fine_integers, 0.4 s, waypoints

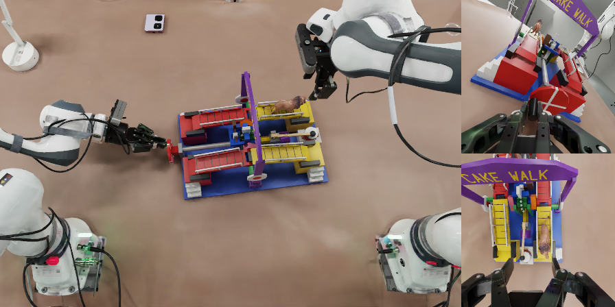R 393 -198 265, -7 18 -98, 99 14 -4, 66. L 308 256 53, -10 -93 -36, -85 -10 51, 17. Camera -94 15 1027, 35 1 -94, 1 -100 -1
39300,-19813,26542,-19473,-22417,-1390,6594,30818,25572,5348,16902,-10368,5819,1704

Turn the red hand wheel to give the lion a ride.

39268,-19886,26577,-19474,-22474,-1579,6624,31063,25617,5884,16880,-10122,6002,0
